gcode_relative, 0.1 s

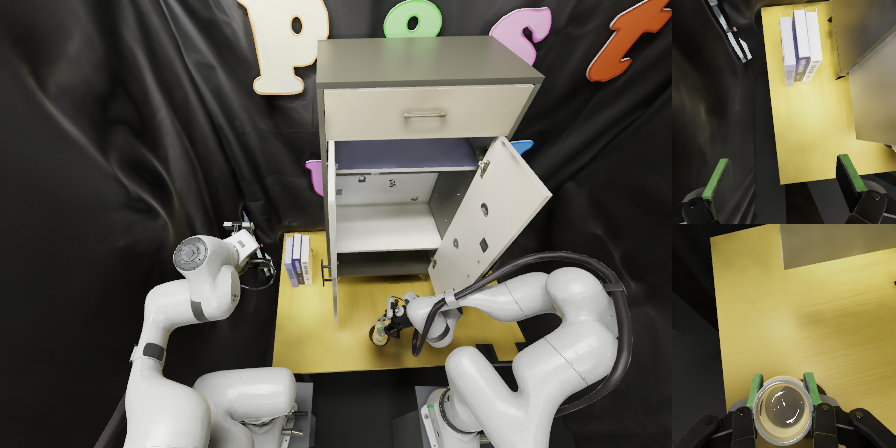R 302 -102 200, 3 68 -73, 99 -11 -6, 39. L 344 355 601, 46 -1 -89, 0 -100 2, 91. Camera -92 64 1339, 64 3 -77, 3 -100 -1

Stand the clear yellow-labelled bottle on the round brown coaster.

T1 G91 G1 X-0.8 Y0.0 Z-3.6 A0.1 B0.0 C0.0 S0.2
